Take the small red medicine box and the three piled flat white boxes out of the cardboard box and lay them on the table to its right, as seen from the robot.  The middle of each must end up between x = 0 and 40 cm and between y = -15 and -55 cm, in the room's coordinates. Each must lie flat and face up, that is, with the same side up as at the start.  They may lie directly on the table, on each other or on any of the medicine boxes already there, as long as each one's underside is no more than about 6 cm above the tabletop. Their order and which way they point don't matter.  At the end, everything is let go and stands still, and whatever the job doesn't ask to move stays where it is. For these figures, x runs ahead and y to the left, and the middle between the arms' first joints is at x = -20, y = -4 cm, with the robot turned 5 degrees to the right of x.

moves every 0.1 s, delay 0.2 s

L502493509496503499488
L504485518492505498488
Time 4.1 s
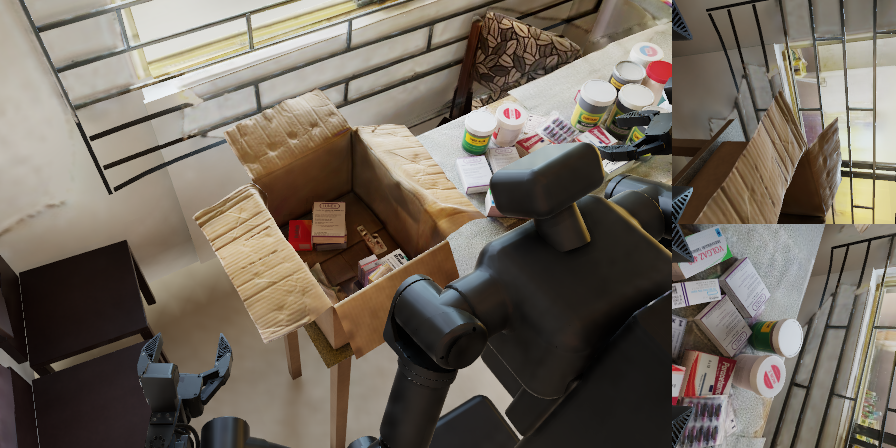C554 R653747491437560549560498580103e692757398 L440747370499527596600502501104e518761310

L508472532486510498490e463460475
L511465541482513496495e448441475
L518467548478516497500
L522469552479516499500
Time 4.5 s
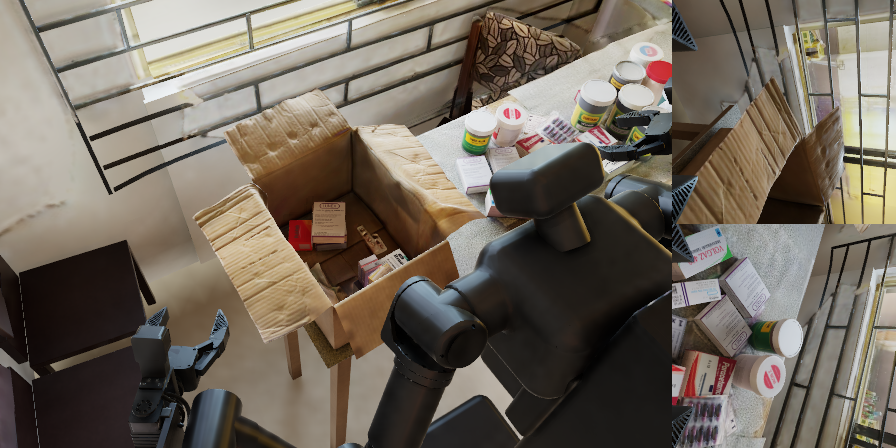C554 R653747491437560549560498580103e692757398 L442738379509538592600496492092e509752306

L530475556482515502500
L536481558484513503500e457443520
L543490557488512505500e466451522
L546497554490511507500
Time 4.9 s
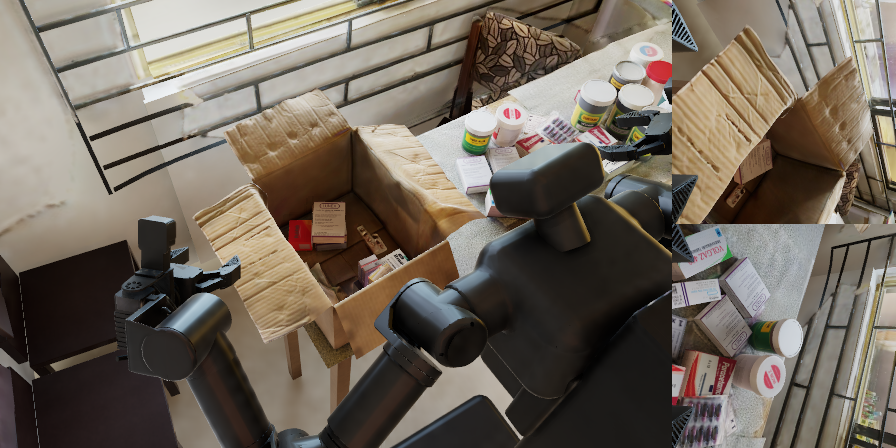C554 R653747491437560549560498580103e692757398 L451728400527560576596488475092e487729307

L549502552492510507500
L549502552493510509500
L549504550493509509500
L547506549492507509500
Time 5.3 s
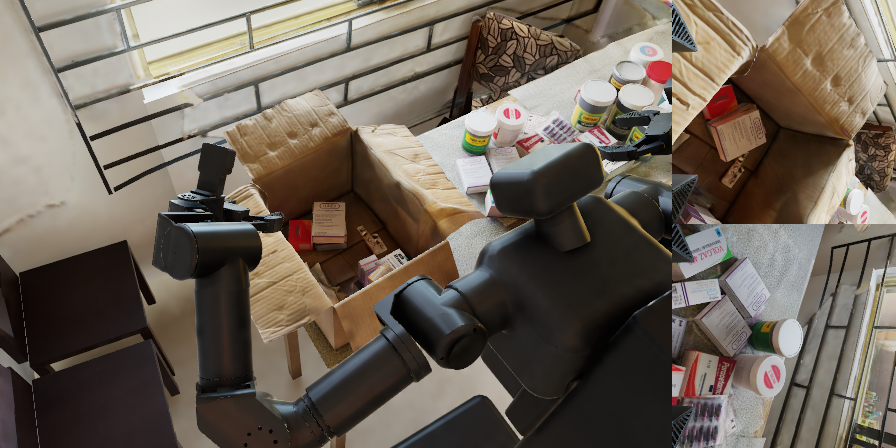C554 R653747491437560549560498580103e692757398 L471728424532571563592491463092e476709317

L543518545488502509500
L542530542485499510500
L534543530481493509500
L526551519479487508500
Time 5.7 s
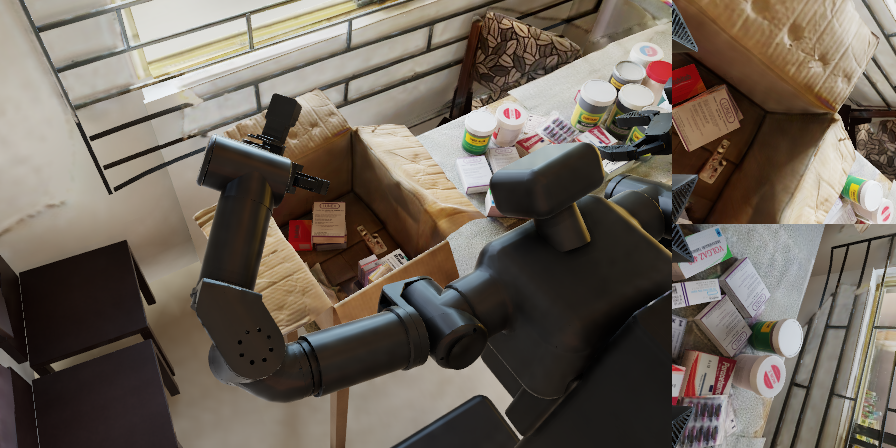C554 R653747491437560549560498580103e692757398 L490731445527580553591496459092e474679332

L515554506480483507500
L508553499481482507500
L503544496484484505500
L502535497487488504500
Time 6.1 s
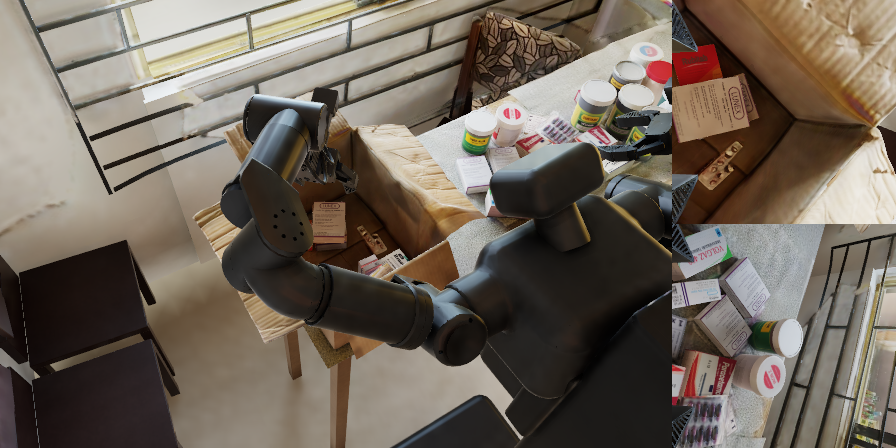C554 R653747491437560549560498580103e692757398 L499749452510594534598497480092e480662358

L501525498491492503500
L501518499494495502500
L500509499497497501500
L500504499
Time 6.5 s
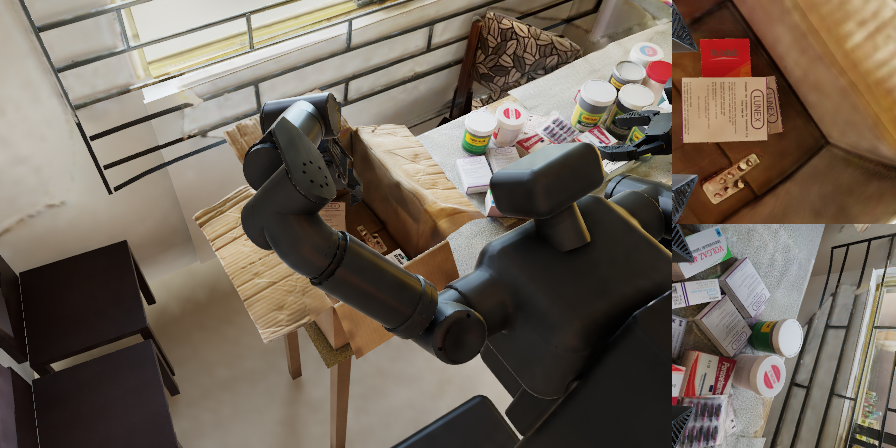C554 R653747491437560549560498580103e692757398 L500761451501598519600499497092e485658372

hold
hold
L499513502
L499524503
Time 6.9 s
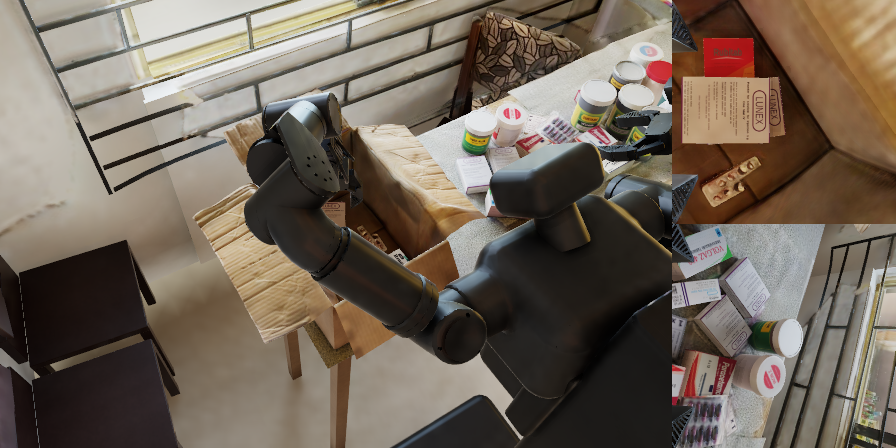C554 R653747491437560549560498580103e692757398 L500763451501598518600500499092e486659374

L499539501499501500500
L500549501
L502545497
L503535495
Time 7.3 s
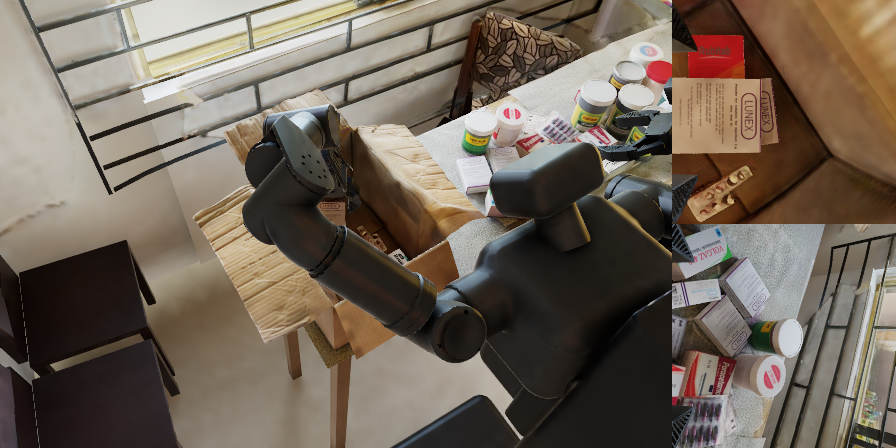C554 R653747491437560549560498580103e692757398 L499773454500598519600501498092e485663377

L502523497
L501518497
L501510498
L501504498
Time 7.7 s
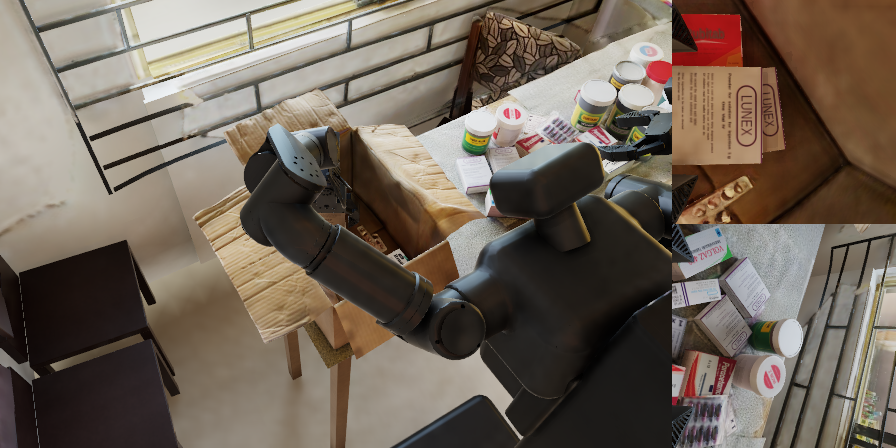C554 R653747491437560549560498580103e692757398 L499785453500598518600500498092e483669381

hold
hold
R488497499500496501491 L501500500500501500463
R475494498500491501491 L501500500500501500463
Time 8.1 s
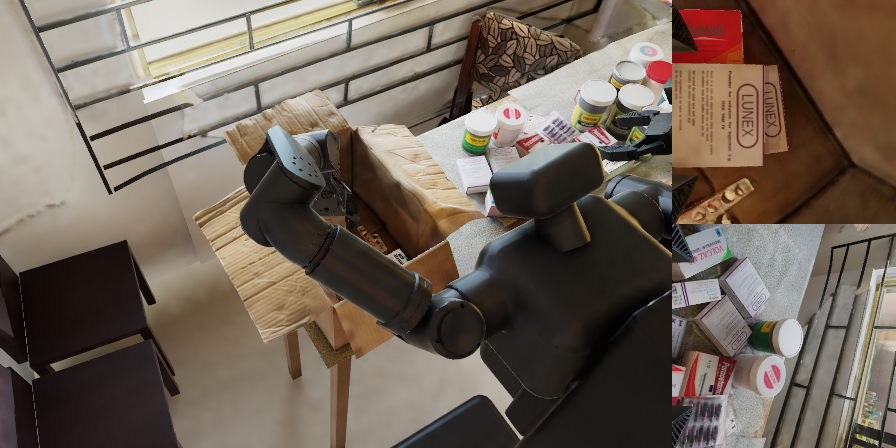C554 R653747491437560549560498580103e692757399 L499786453500598518600500498092e482670381

R456488496500484502493 L501499500500500500469
R443485494500480503500e511491532 L501499500500500500485
R438483494501478504500e510489539 L501486500500500500486
R440483495501478503500 L500473500500500500486
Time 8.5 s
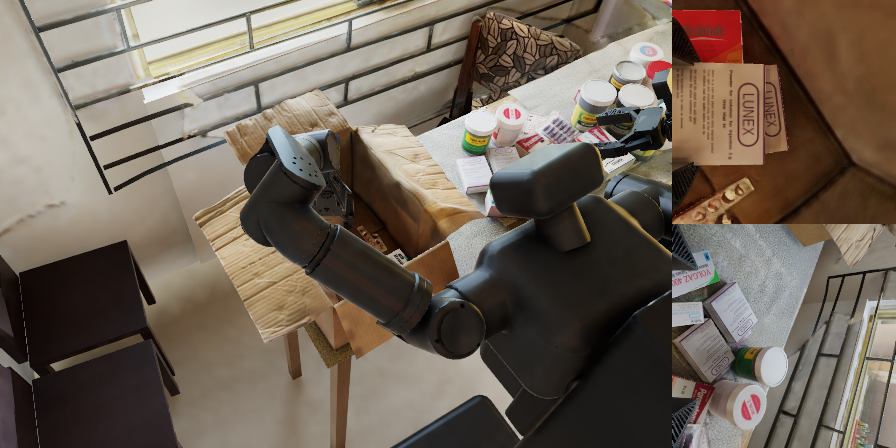C554 R640744490428558538546500589095e693756406 L499786453500598518600500498069e482669381

R439483496501478503500 L501449503501505500486
R437483495501477504500 L502433504502509499490
R437483494501478504500 L503430507505517500490
R437482494501478503500 L504436506506524499490
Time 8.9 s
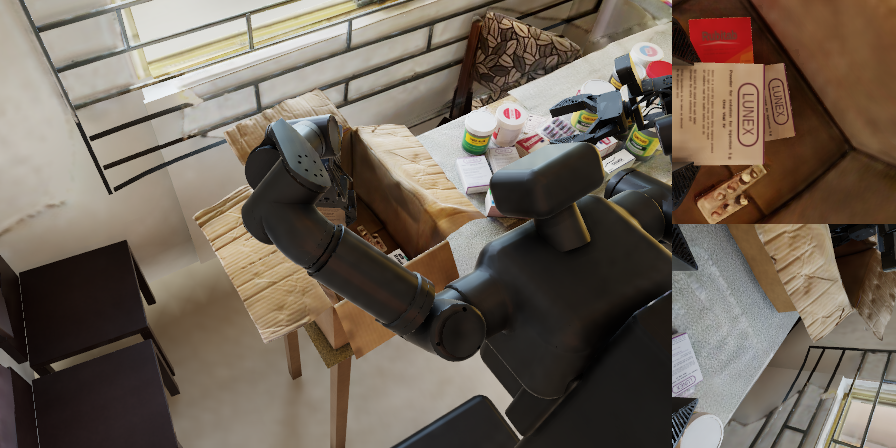C554 R615738487417554513516501599095e694752424 L501774451503599515600499492069e484664378

R435483492501478503500e483480555 L508441504506526498490
R435485491501479503500 L511443503505526498490
R435488488501481501500 L520450505504528499490
R433488485501482501500 L526457508503528500490
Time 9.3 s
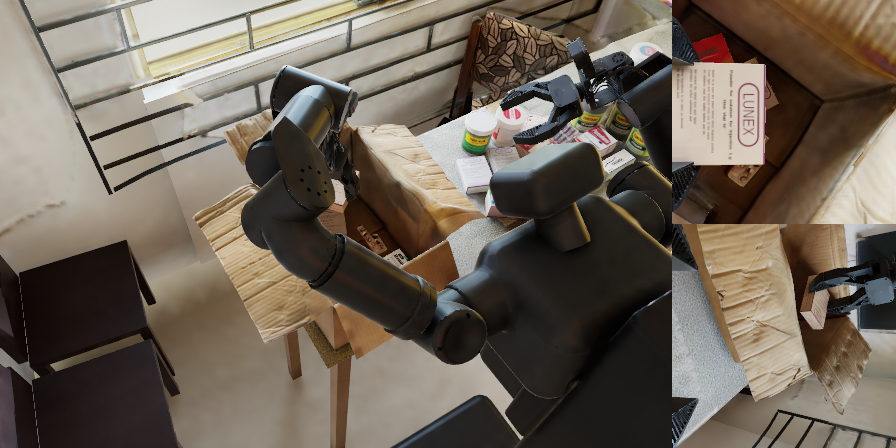C554 R589731483414549486485501599095e687746445 L503749452510598518591498459069e486658370

R433489481501483501500 L537470511500528502490
R432491479501485500500 L544480516499527504490
R433495476501489500500 L541489515498522504490
R434498472501492500500 L533494512498517503490
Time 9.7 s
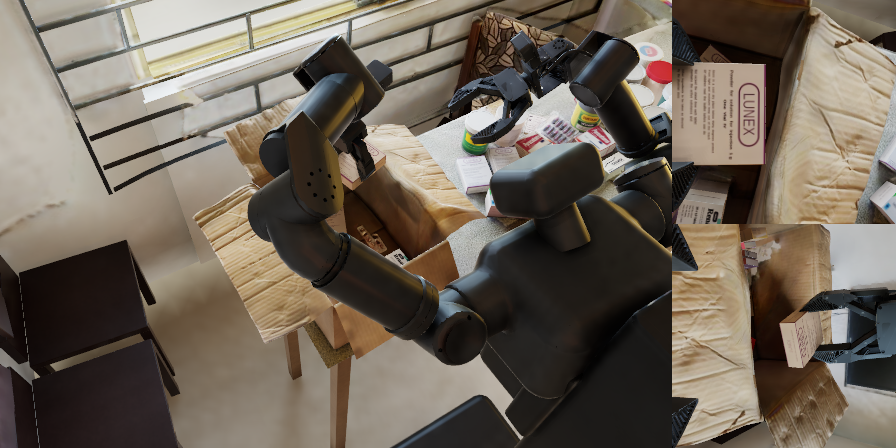C554 R562728476419548466462501592095e671741463 L515734456517598515567500426069e489654370

R448501474500495500500 L523497509499512502490
R460502478 L517498507499508502490
R473503486 L508499504500504501490
R480502488 L503500502
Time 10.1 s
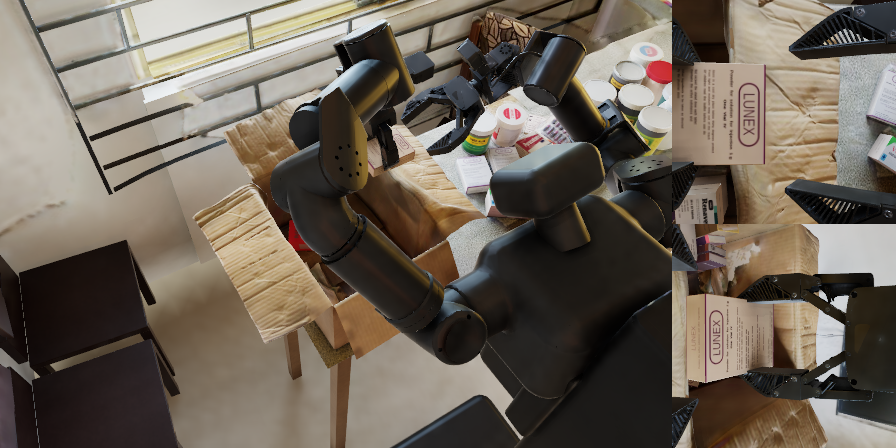C554 R539728467423549459454500589095e651740470 L527732460515598509549500413069e496651378

R490501495
R497500498
hold
hold
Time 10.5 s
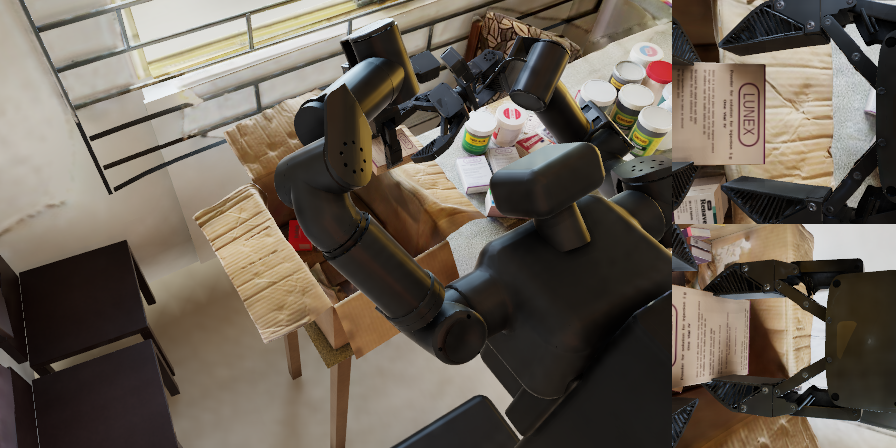C554 R533729463423548459453500588095e644741470 L528732461515599508546500411069e497650379

hold
R500502501500501500461
R500504502500501500461
R500503501500500500467
R500502500500500500485
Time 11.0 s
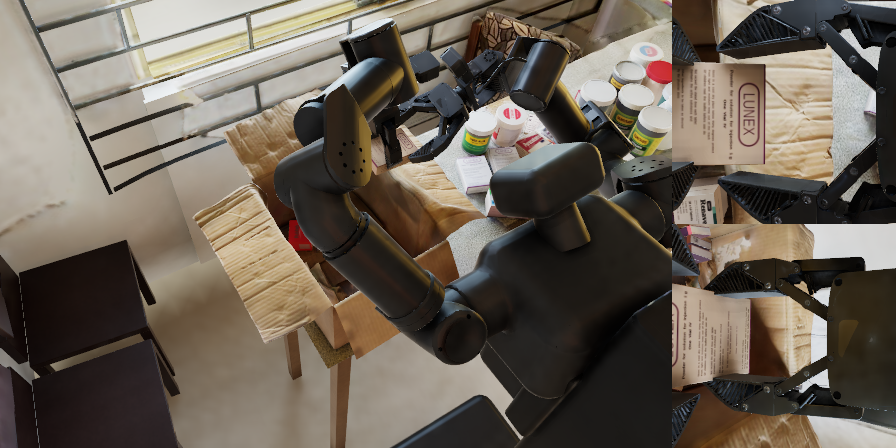C554 R533729463422548459454500589081e644741470 L528732461515599508546500411069e497650379

R500502499500500500487 L501499500
R500502499500500500487 L501499500
R500502499500500500487
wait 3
R501501499 L502499500500500500523
L502499500500500500523
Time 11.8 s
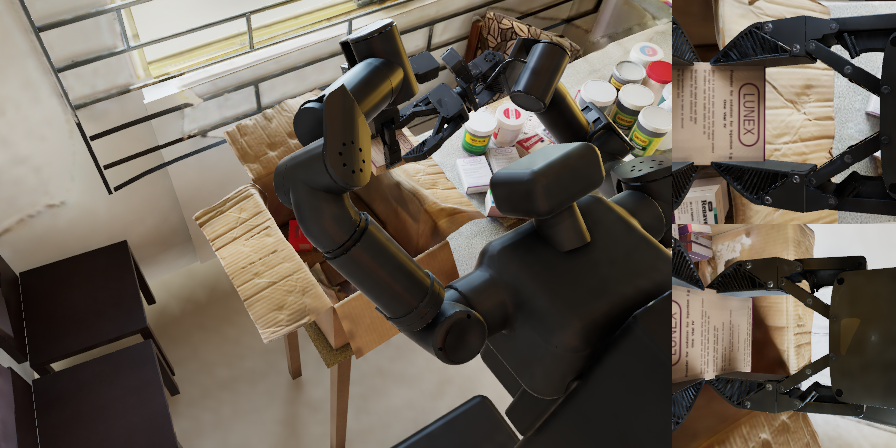C554 R533729463422548460454500589069e645741470 L528732461515599508546501411069e497650379

R502502500 L500499500500500500519
R503501501 L497501500499499501508
R514501507 L486502495
R525500512 L476503489
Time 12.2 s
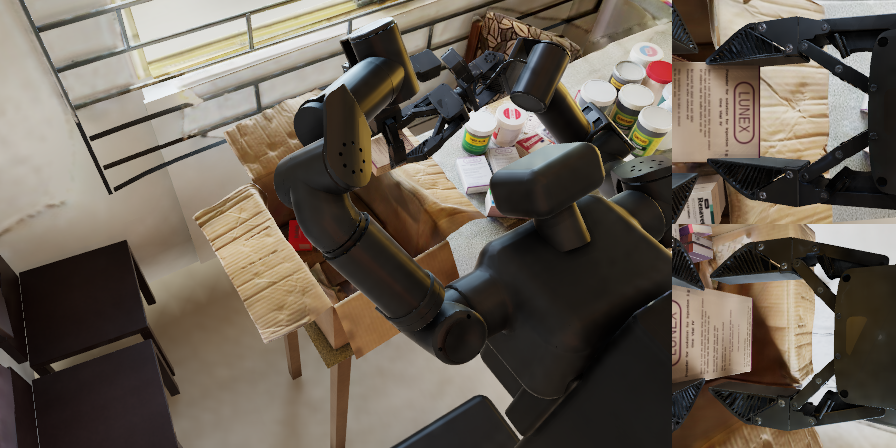C554 R533730463422548460454500589069e646741470 L529731461516598508546500411091e496651379

R541502526500503500490 L469510487502490498500
R553503535500506500490 L469517488503481496500
R553508546500514501490 L475523491503476495500
R547512550500519502490 L484525495503474494500
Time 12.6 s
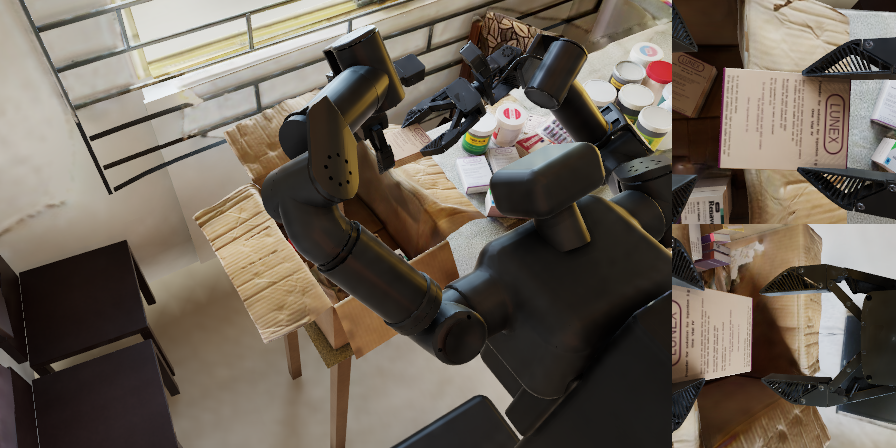C554 R545730470422548461455500589069e656742468 L521733458517598512554501416092e492653374

R544515550499521502490 L487526496502474494500
R543516550499522502490 L486526496502474494500
R536524547500524501490 L484529496502474496500
R529531544500525500490 L483532496501474497500
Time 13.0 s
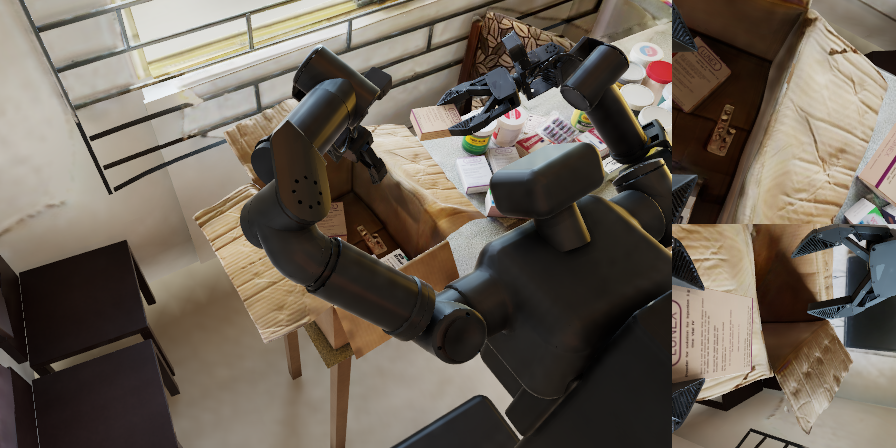C554 R563734491413546483480499598069e672745459 L516741457519595525582499442092e484659369

R511543531499524499490 L483539496499474500500
R498552524499525498490 L482545496496475504500
R486560512498521498490 L483549494493478507500
R480564507497517498490 L485550494492480508500
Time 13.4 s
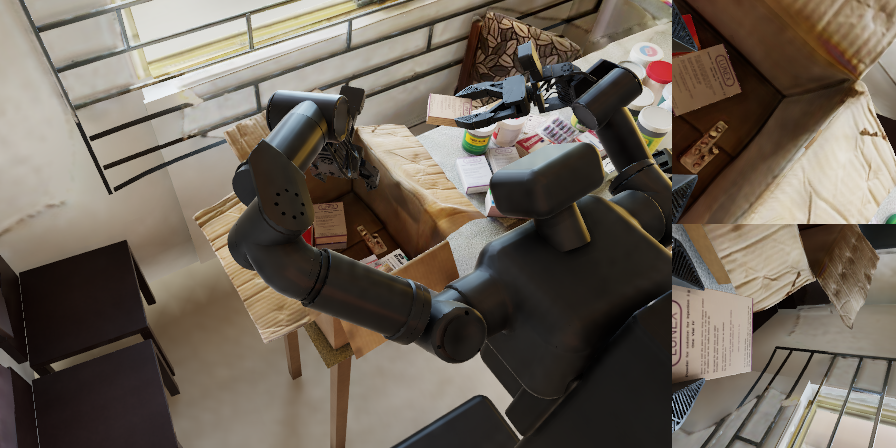C554 R572748510413546518519496598069e675755447 L509753458510593534598498478092e480664367

R478569503496512500490 L489542494493485507500
R478571502497509501490 L491534494493489506500
R484568500497506500490 L494524495495492504500
R487560497496503501490 L495519496496495504500
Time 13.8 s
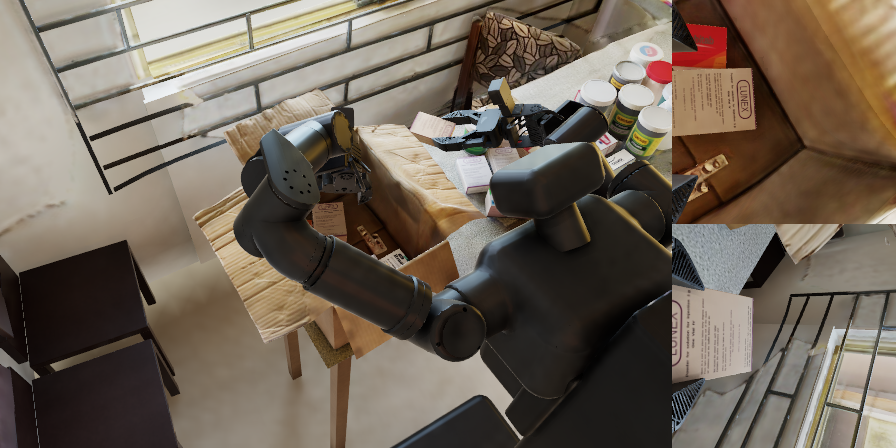C554 R565772516421548538542497591069e667766435 L504769458493596528600506506092e481666374

R494544499 L497512495498498502500
R498533497 L499507496
R500521498 L498504495
R500516498 L498504496
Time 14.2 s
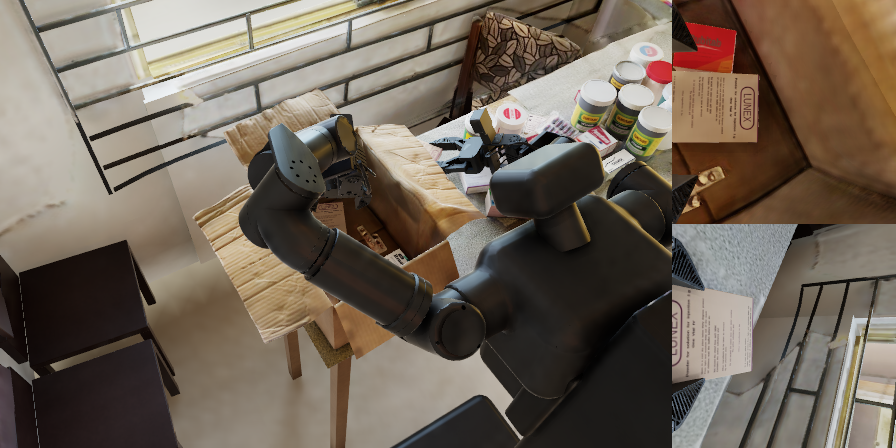C554 R561793517422548540546500589069e664770427 L503774458488596524599509513092e482667378

R499508499 L498504496
R499503499 L498504496
L498504496
L499504496
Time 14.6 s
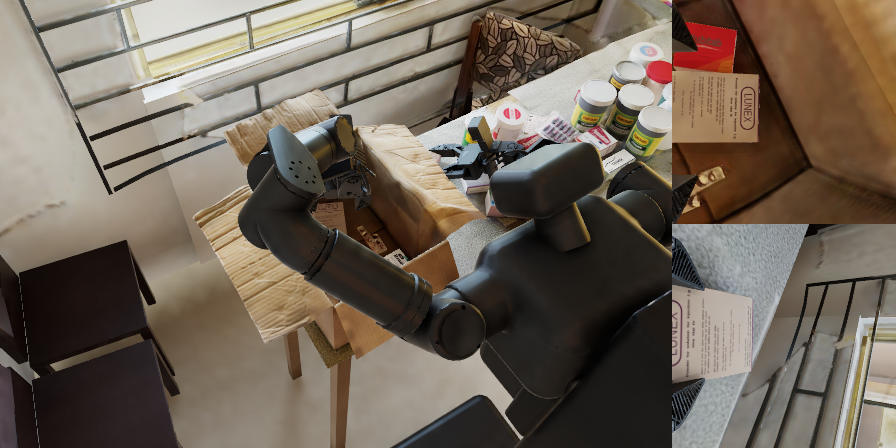C554 R561798516422549540546501589069e664771425 L503774458488596524599509513092e482668378

L500503497
L500501498
L499501498
L499501498
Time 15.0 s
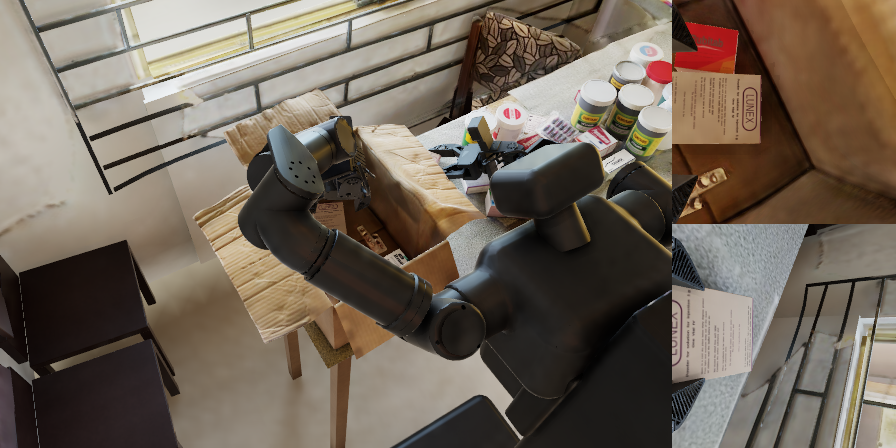C554 R561798516422548540546501589069e664771425 L502774457488596524599509512092e482668378

L499501498
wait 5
R500499499500500500522 L499515501
R501499499500500500522 L497530501500499500500
R501500499500500500517 L498541497
R502500500500500500507 L499542497
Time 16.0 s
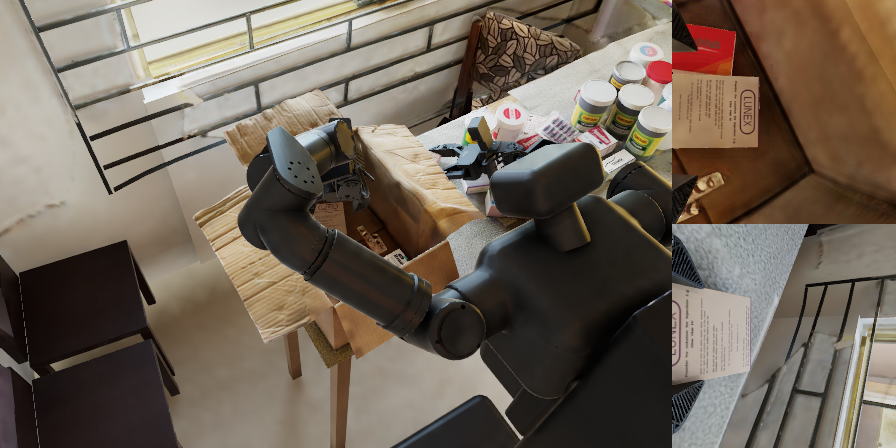C554 R561798516422548540546500589077e664771425 L501778458487596524599510513092e482670379

R503499500 L500533497
R503499500 L500524497
R503500500 L500511500
R502500501 L501504500
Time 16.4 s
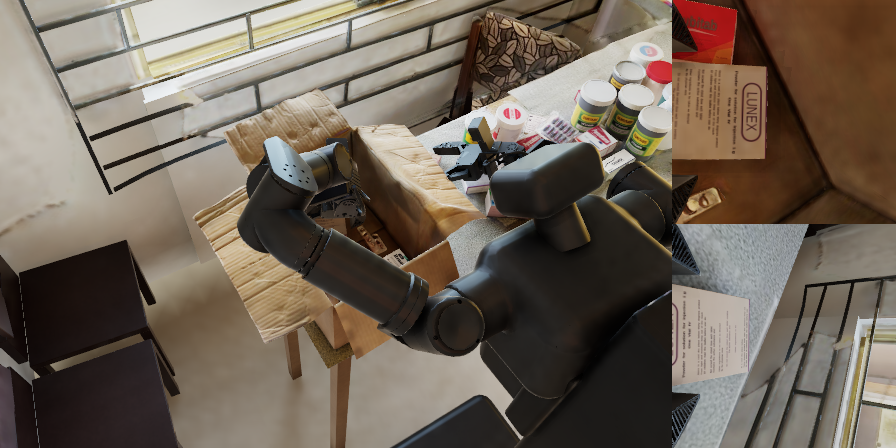C554 R561798516422548540546500589090e665771425 L500791457487596524599510513092e480676383

R502500501
hold
hold
hold
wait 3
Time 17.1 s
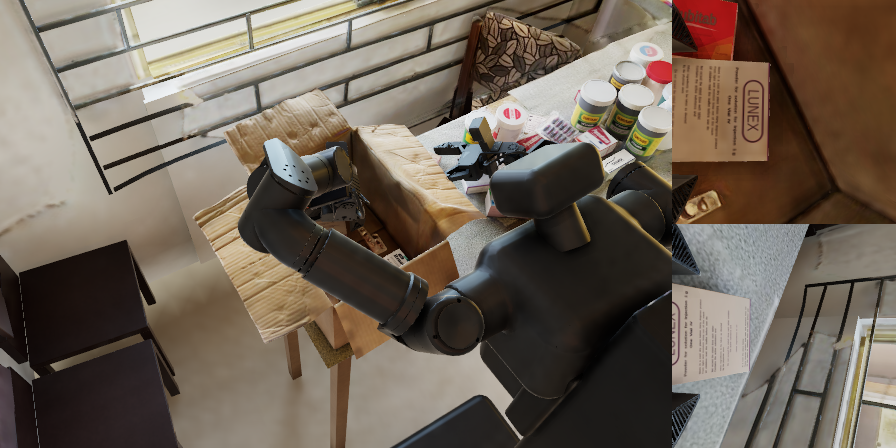C554 R562798516422548540546500589090e665771425 L500793457487596523599510513092e480678383

hold
R503488498500500499505 L500500500500500500463
R505475497500500499505 L500499500500500500463
R499459492502496499500 L500499500500500500468
R493452487504492497500 L499499500500500501481
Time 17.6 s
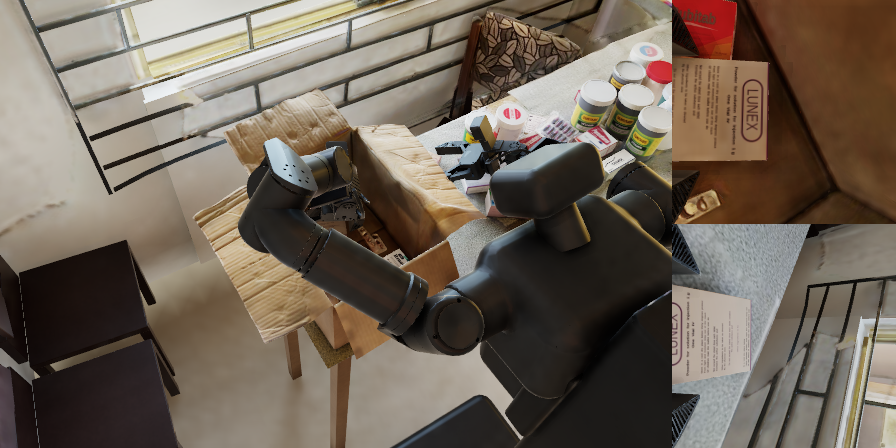C554 R563795515423549540546501589092e666770426 L500793457488596523599510513080e480677384

R489448485505488497500 L501487500500500501481
R487449483504485497500 L502475500500500500481
R495450484502484499500 L504451501501504500490
R501448486501484501500 L504435499502507500490
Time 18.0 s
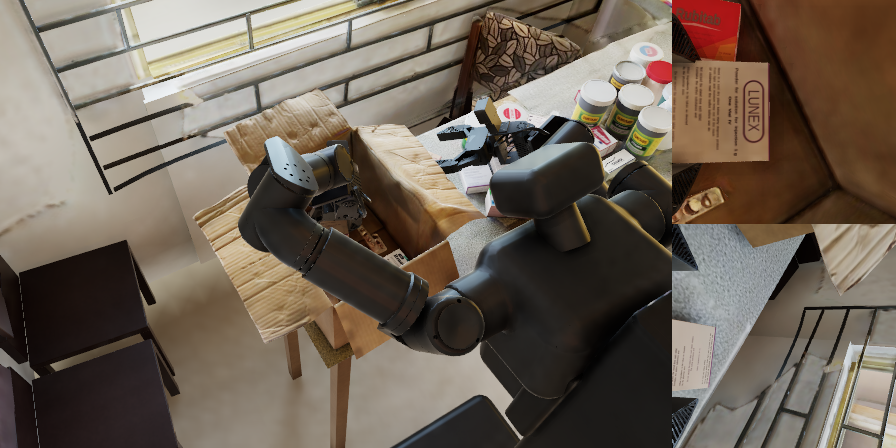C554 R560778508420551530534497594095e668766434 L501791456488597522599510513074e480676382

R508450491500486501500 L506431496505516499490
R510450491499485502500 L506437490506523498490
R507452488499485502500 L505441486506524498490
R503454486500485502500 L506441486506524498490
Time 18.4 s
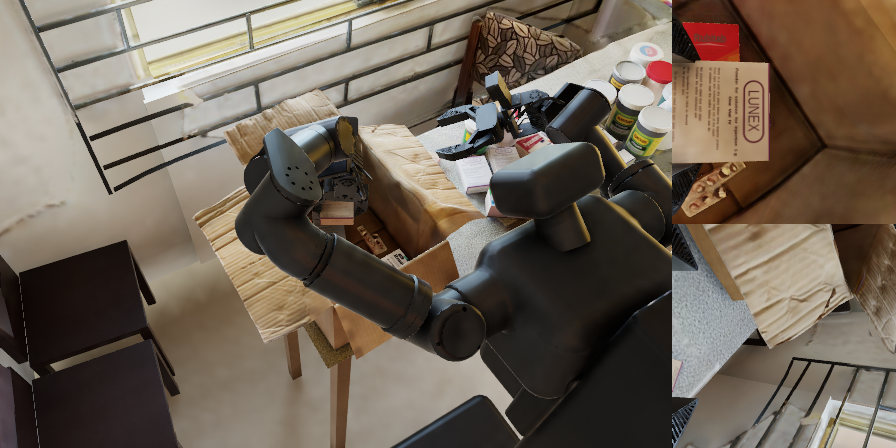C554 R561759500414551509510499600095e671758447 L505769453494597525600507495074e481666373

R496458479500483502500 L508443488505525498490
R491462475501483501500 L510445491505525499490
R484468470501483501500 L518454502504526500490
R479471468501483501500e478486523 L524463510502527502490
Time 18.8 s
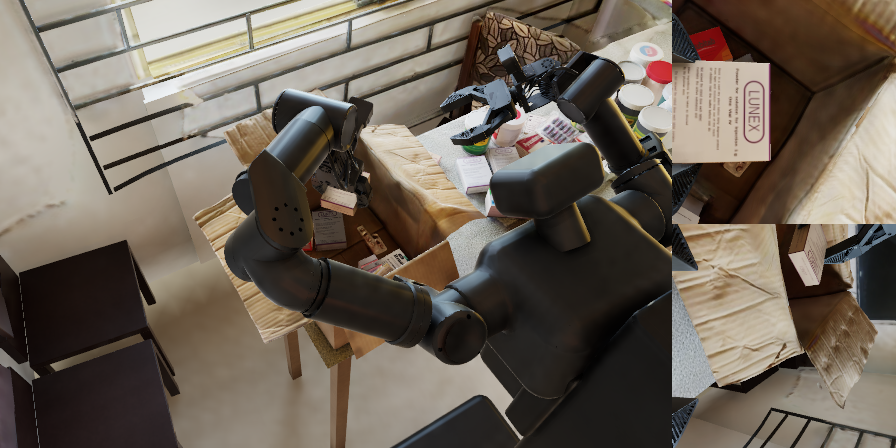C554 R562742492414549486485501599095e671748457 L508747446508595530591505459074e480662360

R475475465501483500500 L531478520500527504490
R471477464501484500500 L535488527499526506490
R464485466501488500500 L530494525498521505490
R457493468501493501500 L524496520498516504490
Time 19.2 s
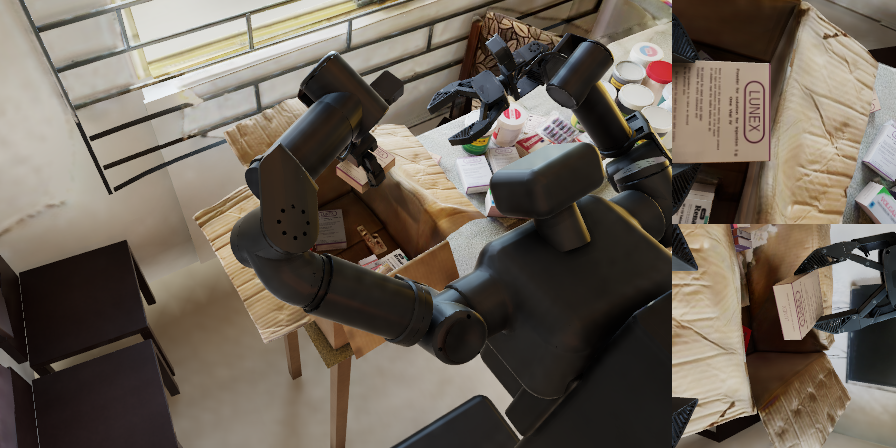C554 R554731478419548466462501592095e663743465 L518733452517595527568509427074e482659362

R458499473501496501500 L515498514499511503490
R463502478 L511499510499508503490
R473502485 L505499506500503501490
R480502488 L501500502
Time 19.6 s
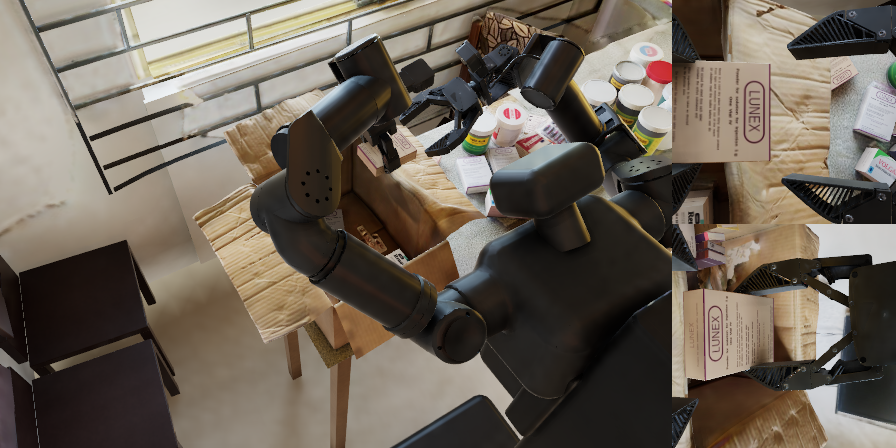C554 R538729466422548460454500589095e650742469 L527732460517596521550510414074e488656373

R489501495
R496500497
hold
hold
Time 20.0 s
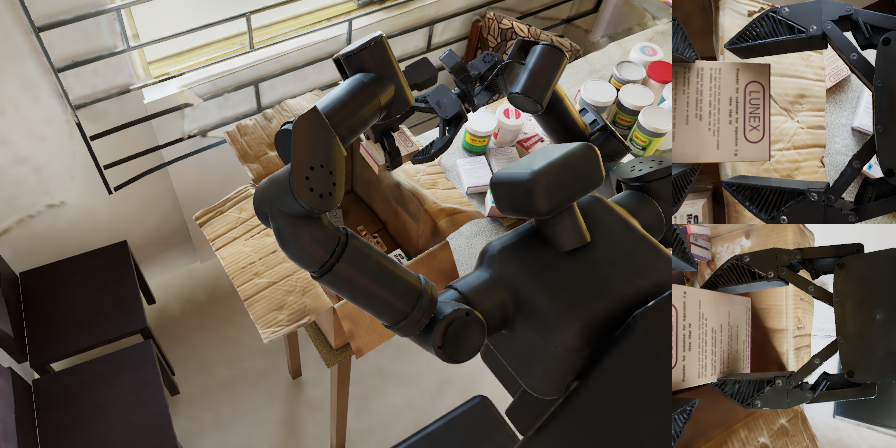C554 R532730463423548459453500588095e643742470 L528732461517596521549510413074e489655374

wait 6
R500500501500500500461
R500500502500500500461
R500500501500500500467
R501500500499500500484
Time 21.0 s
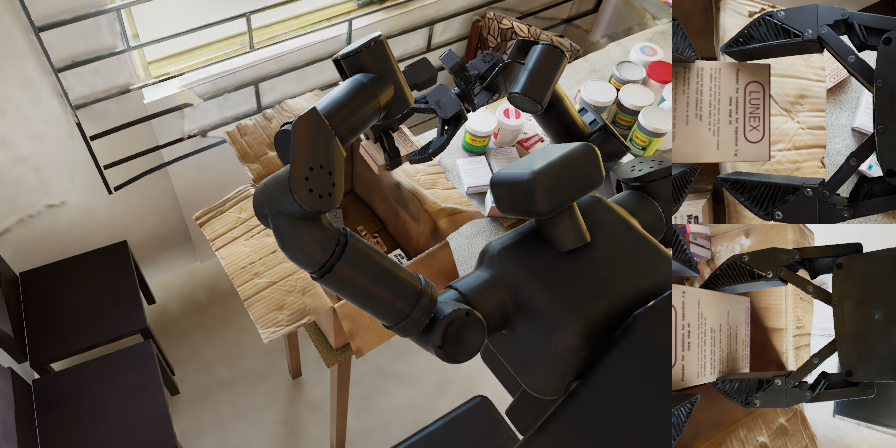C554 R532729463422548459453500589081e643742470 L528732461517596521549510413074e489655374

R501500500499500499484
R501500500499500499484
hold
hold
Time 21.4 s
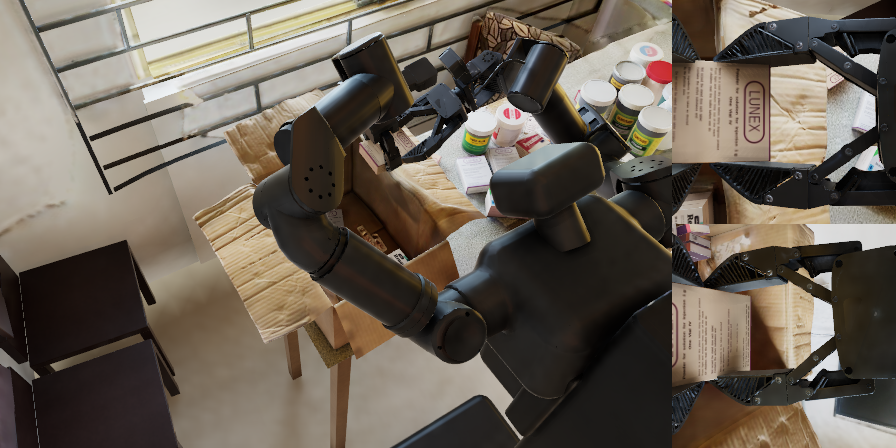C554 R532729463423549459454500589073e643742470 L528732461517596521549510413074e489656374

hold
L501500501500500501519
L501500501500500501519
R502500501 L501499500500501500516
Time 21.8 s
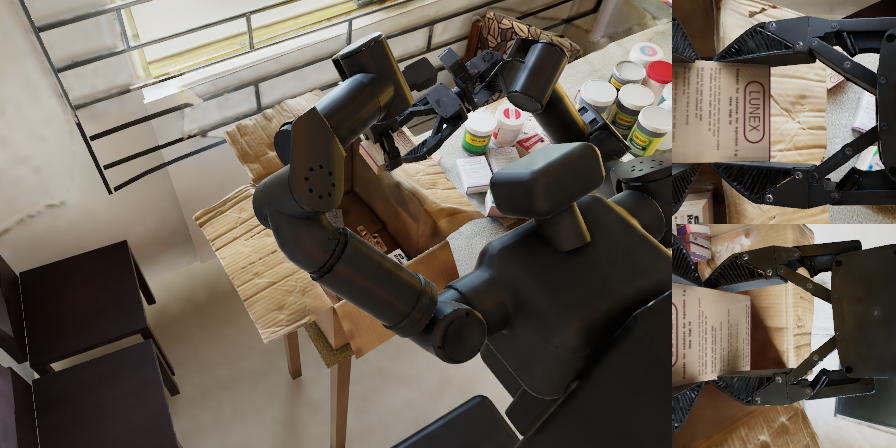C554 R532729463423549459454500589073e643742470 L528732461517596521549510413075e489655374

R502500501 L499500499499500500507
R514500508 L486501494
R527500514 L475502488
R543502530501505501490 L461513484499505506500
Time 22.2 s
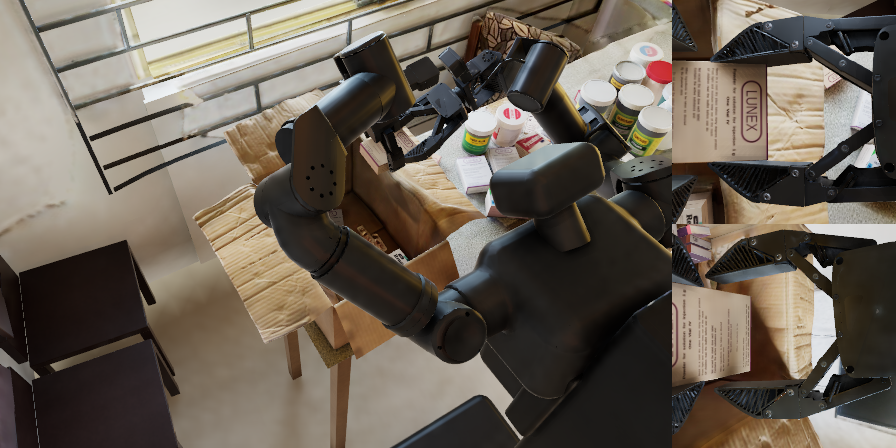C554 R533729463423549459453501588072e645742470 L528731461516597520548510413092e489656373

R554504540501508501490 L453524483499511511500
R552510550500516501490 L455537483497514514500
R545514554499522501490 L458542485496516515500
R541519554499524501490 L462550488495515514500
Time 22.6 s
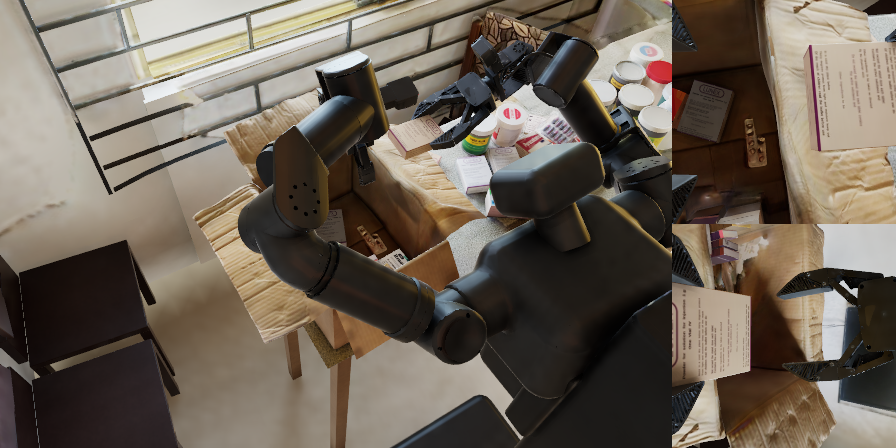C554 R550730476419548465460500592072e660743466 L512738456507598519536515408092e484659367

R539520554499524501490 L463557491495513513500
R532531549499524500490 L468563493494511511500
R525541546500525500490 L472565494494510510500
R510556532499523500490 L478555496495508508500
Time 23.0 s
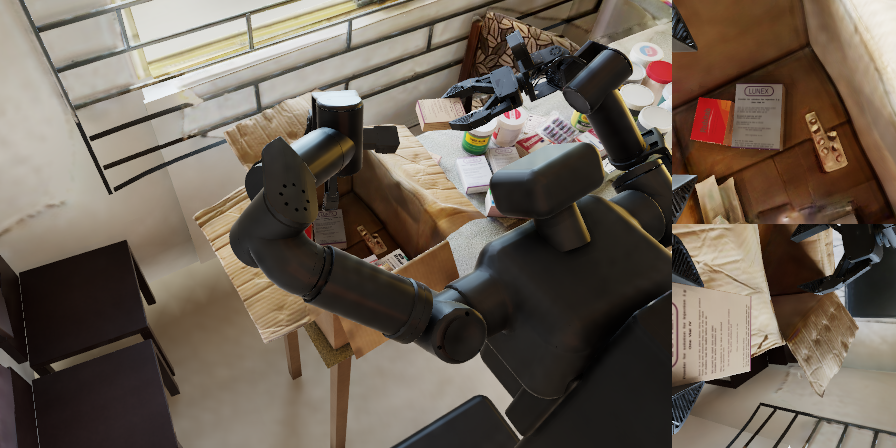C554 R565737499411546494493500600072e671749456 L496757453490598515512516402092e481664367

R500564523499521499490 L483544496495505505500
R488569513498518499490 L488530498497504504500
R480570508498517499490 L491523497498503503500
R477566501498513499490 L496512498
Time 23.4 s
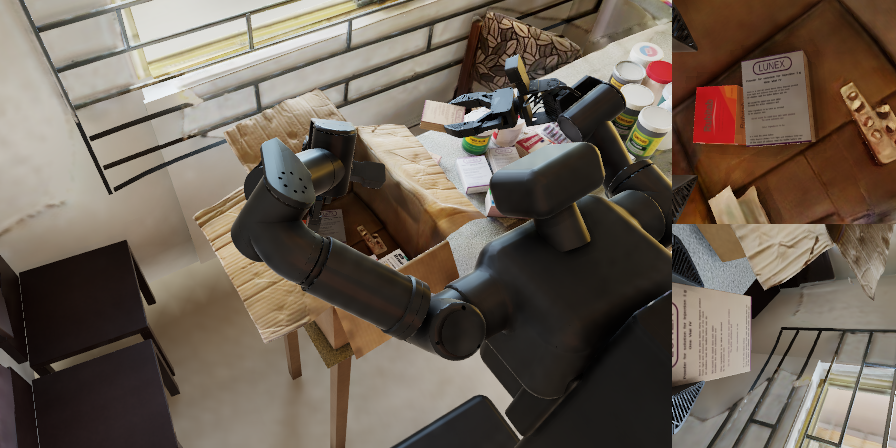C554 R569759515415546525528498596072e670761442 L487776453481597512500512401092e479670374

R478559497497510499490 L498505498
R487545497498505499490 L499502499
R493533496 L499502499
R500522500e498504490
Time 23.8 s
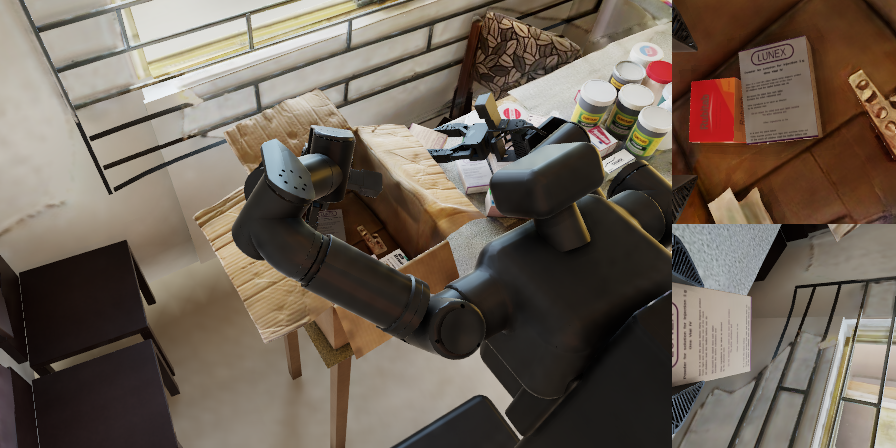C554 R561783517422548540545500589072e663770430 L486780453479597511497511401092e479671376

R500516498e498503492
R499507498
R500503499
hold
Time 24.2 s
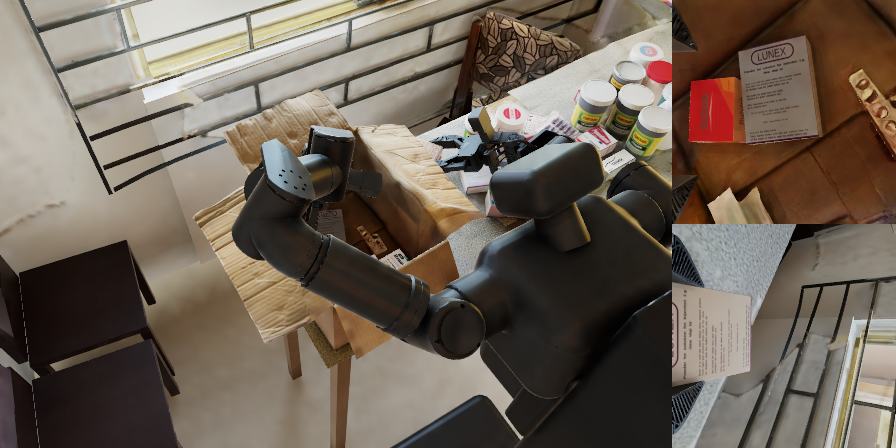C554 R560791517422549540545500589072e662771427 L486780453479597511497511401092e479671376

hold
hold
R500499500500501500519 L498509500500499500491
R501499500500501500519 L496518501500499500491
R501499499500500500515 L494530501499500500493
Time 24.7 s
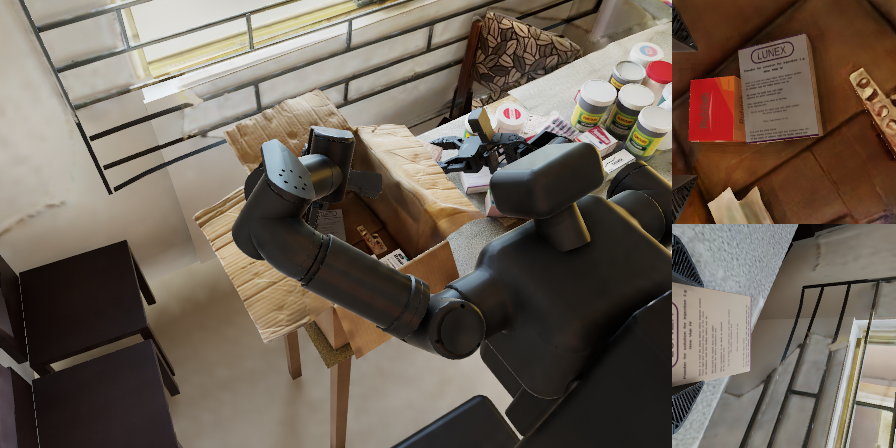C554 R560792516422549540546500589073e662771426 L485781453479597511498511401091e479672377

R502500500500500500506 L492537502
R502499500 L494534500
R503499500 L496527499
R503499500 L498518500
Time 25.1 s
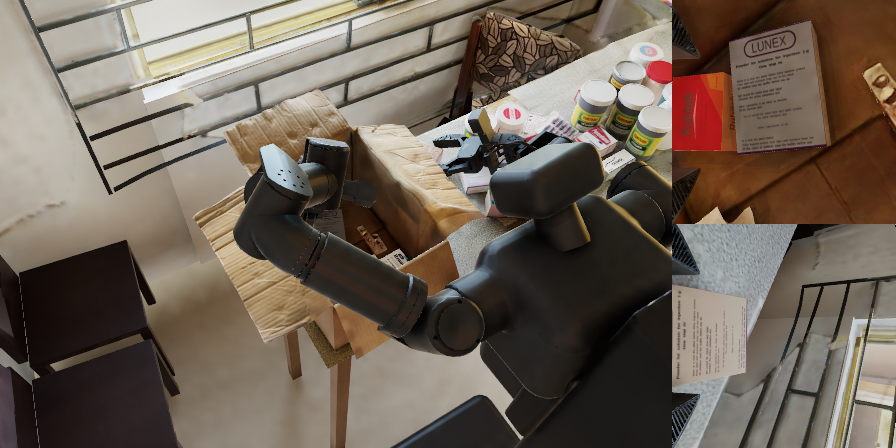C554 R560792516422549540546500589090e662772426 L482792454479597511498511401084e479678381

R502500500 L499514499
L500507499
L500503499
hold
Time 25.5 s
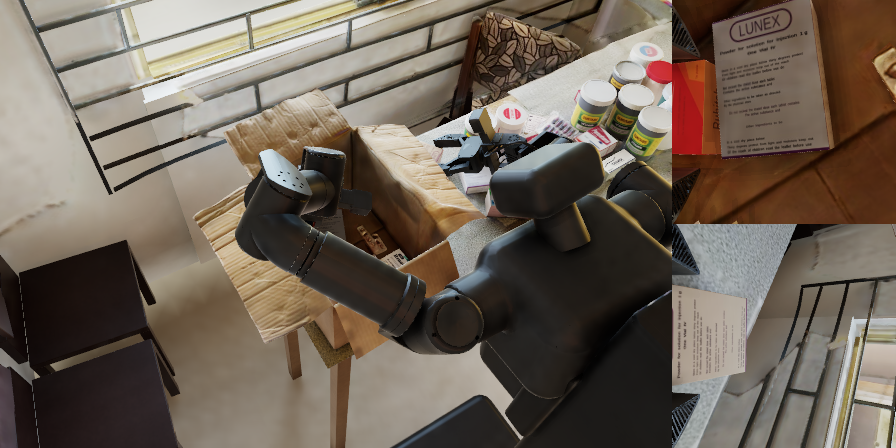C554 R561791516422548540546500589090e662772426 L481798454479597511498510401084e478682383

hold
hold
R504487499 L501499500500500500462
R506475497 L501499500500500500462
R501459493502496501500 L501498500500500500469
